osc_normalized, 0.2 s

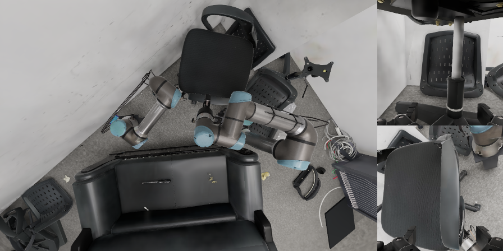R 110 -131 763, 42 -21 -88, -88 16 -46, 87. L 334 -108 258, 60 -78 -19, -79 -61 1, 87. Camera 87 3 1529, -11 -4 -99, -8 -100 5

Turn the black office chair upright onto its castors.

[-0.004, 0.002, 0.013, 0.000, 0.000, 0.000, -1.00, -0.010, 0.011, 0.002, 0.000, 0.000, 0.000, -0.99]
